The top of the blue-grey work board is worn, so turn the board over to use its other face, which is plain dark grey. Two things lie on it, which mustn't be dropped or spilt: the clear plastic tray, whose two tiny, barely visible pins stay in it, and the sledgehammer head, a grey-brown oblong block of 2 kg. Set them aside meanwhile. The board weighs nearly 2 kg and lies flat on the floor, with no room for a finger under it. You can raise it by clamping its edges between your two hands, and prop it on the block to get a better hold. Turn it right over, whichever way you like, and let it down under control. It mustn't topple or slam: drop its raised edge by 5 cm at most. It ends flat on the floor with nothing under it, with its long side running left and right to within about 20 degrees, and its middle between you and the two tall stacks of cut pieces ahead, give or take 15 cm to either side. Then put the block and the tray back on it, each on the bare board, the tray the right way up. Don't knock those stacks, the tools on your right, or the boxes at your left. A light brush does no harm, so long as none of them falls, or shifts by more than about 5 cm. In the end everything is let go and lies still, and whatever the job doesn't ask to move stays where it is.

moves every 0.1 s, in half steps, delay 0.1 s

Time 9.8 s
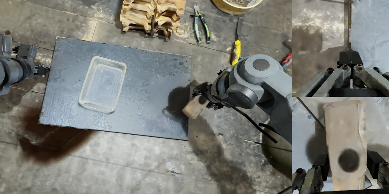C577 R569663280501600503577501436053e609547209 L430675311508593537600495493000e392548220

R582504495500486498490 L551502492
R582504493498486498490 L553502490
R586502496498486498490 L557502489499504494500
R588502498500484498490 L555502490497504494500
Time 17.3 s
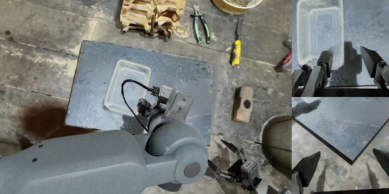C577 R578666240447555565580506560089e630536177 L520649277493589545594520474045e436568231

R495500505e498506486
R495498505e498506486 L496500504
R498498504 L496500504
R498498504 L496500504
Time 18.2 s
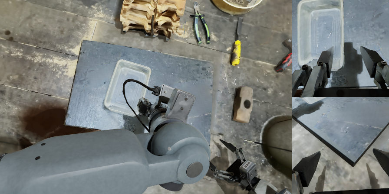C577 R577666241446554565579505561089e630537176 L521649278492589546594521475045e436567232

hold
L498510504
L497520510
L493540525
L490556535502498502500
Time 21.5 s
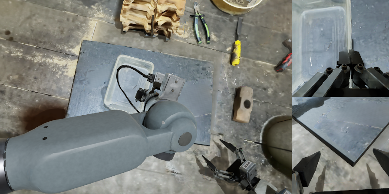C577 R577666241446554565579505561089e630537176 L518657289492589546595521476002e437566235

L444502523500498502499
L440502525500498500499
L452500520
L450500520502498500499
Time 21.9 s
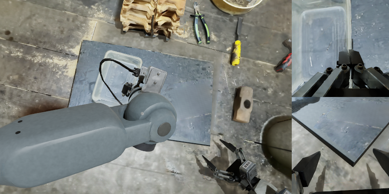C577 R577666241446554565579505561089e630537176 L506658293490588546595522477002e429563235

L446500520500498498499
L433502528
L435502528500496500499
L439502525
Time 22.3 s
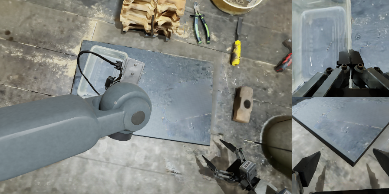C577 R577666241446554565579505561089e630537176 L494658298490589545595522479002e421560235

L439502525
L435502526500496500499
L435500528
L437502527
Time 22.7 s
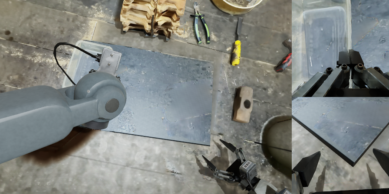C577 R577666241446554565579505561089e630537176 L482659303489589545596521481002e413556234

L433502528502498502499
L433502528502496502499
L433504528
L431502530
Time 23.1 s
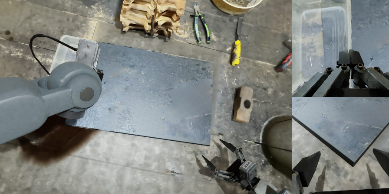C577 R577666241446554565579505561089e630537176 L469660308488588545596522482002e406552234

L429502530500496500499
L431502528
L433504528
L429504528500498502499
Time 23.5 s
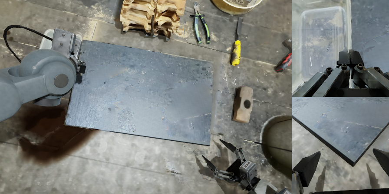C577 R577666241446554565579505561089e630537176 L455660313488589545596521484002e400547233

L429502528
L431502528502496502499
L429504528
L431504528500496500499
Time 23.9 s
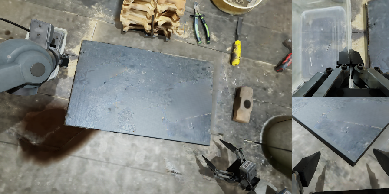C577 R577666241446554565579505561089e630537176 L442661319487588545597521486002e397544232

L437516525
L448526522
L457528515
L473518509
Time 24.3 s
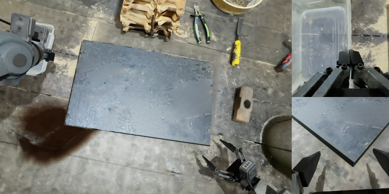C577 R577666241446554565579505561089e630537176 L431664323487589544597521487002e395543233

L489520505
L500524502
L502526498
L498522496
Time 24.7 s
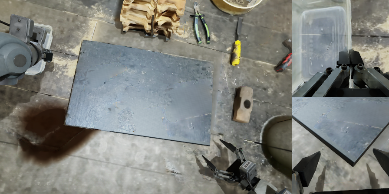C577 R577666241446554565579505561089e630537176 L429668325486588545597521487002e397544233

L498520496
L500514498
L502516498
L500516498
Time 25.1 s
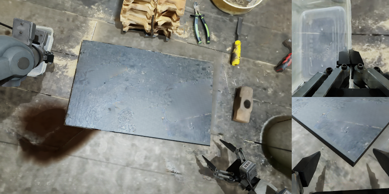C577 R577666241446554565579505561089e630537176 L428671325486588544597521487002e399545234

L502518496
L500512498500498500534
L502506498500498500534
L502502498500500500527
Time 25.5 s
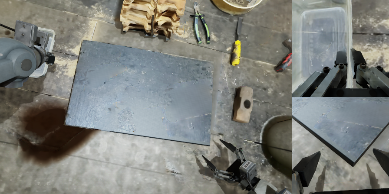C577 R577666241446554565579505561089e630537176 L428673324486589544597522488016e400546234

L502502498500500500509
hold
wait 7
L503486494
L505472487
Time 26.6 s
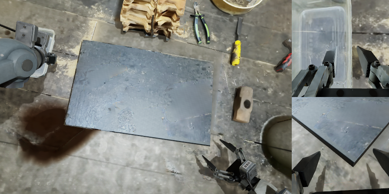C577 R577666241446554565579505561089e630537176 L428673324486588544597522488034e399546233

L509444473500502500540
L513424460500502500540
L526438447505510493540
L537460437509518487526
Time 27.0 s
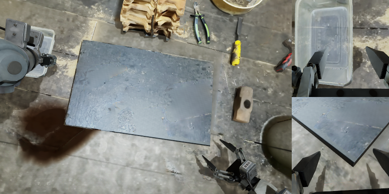C577 R577666241446554565579505561089e630537176 L429662319486588546597522488069e392541230

L526480433505520487514
L526494433507522487506
L526504433512526484500
L517514438507520489500
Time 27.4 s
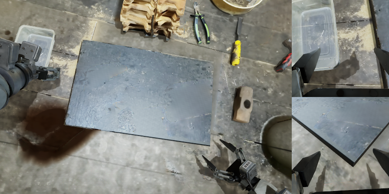C577 R577666241446554565579505561089e630537176 L435658307501585553596514475089e382534222

L513514438505520489500
L523508441510524485500
L507514441507518489500e482492470
L511516440505520489500e487496471
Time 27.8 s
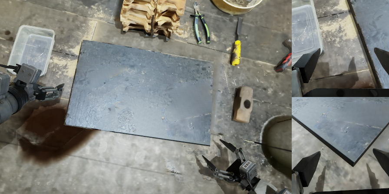C577 R577666241446554565579505561089e630537176 L439660295518580557592507461089e378530217

L522508443510524485500
L504512449507518491500
L503516441507518491500
L515510440513524486500
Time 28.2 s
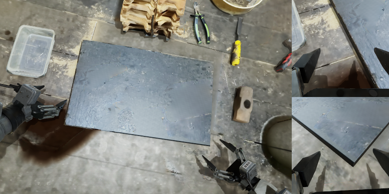C577 R577666241446554565579505561089e630537176 L444661285534574558586502449089e376530212

L505516443507518491500
L506518445505518491500
L518510446511524487500
L508516445507520491500
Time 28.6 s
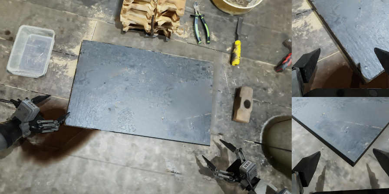C577 R577666241446554565579505561089e630537176 L448662275549565557577498436089e376531210

L501516454505514493500
L508508465505514493500
L506512461503514494500e504518479
L503508471505510495500e503518477
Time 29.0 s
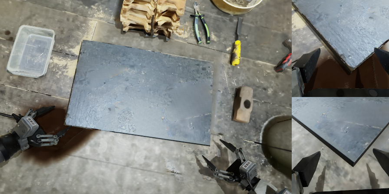C577 R577666241446554565579505561089e630537176 L451664265560560554569496427089e377534208

L498508482504506498500
L500506486502506498500
L501502490504506498500
L500504486504506498500
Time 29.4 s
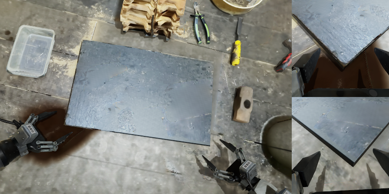C577 R577666241446554565579505561089e630537176 L452664262564556552565496424089e378536205

L502506484502506498500e502512480
L502506482502506498500e501514478
L497504492
L496504498
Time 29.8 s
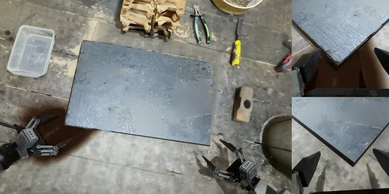C577 R577666241446554565579505561089e630537176 L453665258567554550562496422089e378538203

L496500502
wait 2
Re501504470
Re499512442
R506498501e496514428
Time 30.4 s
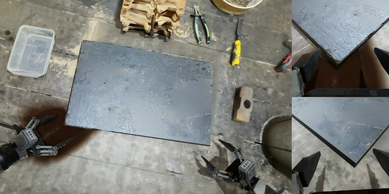C577 R576666240446554565579506561089e630538173 L453665258567554550562496421089e378539202

R506498501e489518425
R505502491e485522419
R505510475e478524414
R505512473496498498500e471528409
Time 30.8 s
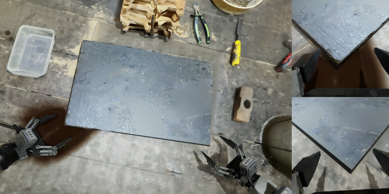C577 R576665243447552567580505560089e628541162 L452665258567554550562496421089e378539202

R506508483e462534402
R511506489e451542391
R516506486e438548380
R524508483496500496500e434548379
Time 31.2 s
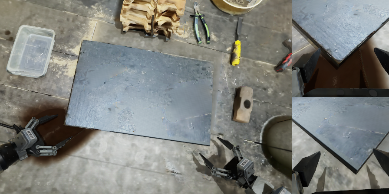C577 R573665243445551566579506561089e626544156 L452665258567554550562496421089e378539202

R530510480495502495500e441540390
R538512478495502493500e446534400
R543512475493504493500e453526409
R547514472493504493500e461520420
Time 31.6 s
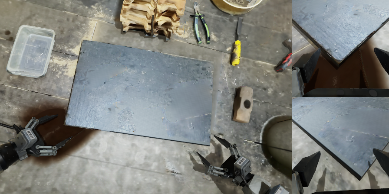C577 R571664244444550566578506562089e623547151 L452665258567554550562497421089e378539202

R549514472493504493500
R547512472493504493500
R541512473495502493500e478506450
R536510478495500495500e476510452
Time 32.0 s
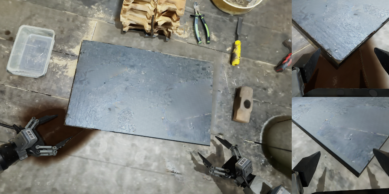C577 R572665244445551566579506561089e621548147 L452665258567554550562497421089e378539202

R535512476495502495500
R543514475493504493500
R541514471493502493500
R529504487
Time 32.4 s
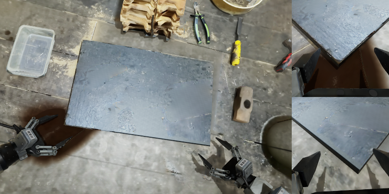C577 R573666241445552565579507561089e618550144 L452665258567554550562497421089e378539202

R524498501
R519498504
R510498503
R506500501
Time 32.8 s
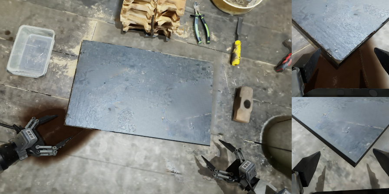C577 R576666240446553565579506561089e618549142 L452665258567554550562497421089e378539202

hold
hold
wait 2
R499506508 L501508506
R498512514 L503516512
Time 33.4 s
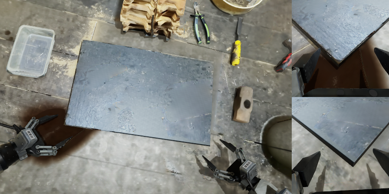C577 R577666241446554565579506561089e617550142 L452665258567554550561497421089e379539203

R497526525 L507528523500502498500
R497536525500502500500 L505534526
R498530520 L499530524e521534488
R501526510 L497528512e518530480
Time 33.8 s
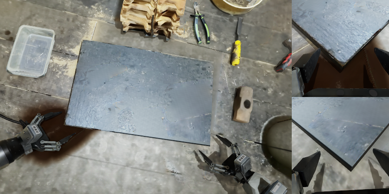C577 R576671245446553566580506560089e614555145 L454670262569553549560496420089e382544203

R500524504 L498528504
R498524502 L498526500
R500518500 L500518500
R502514502 L500514502
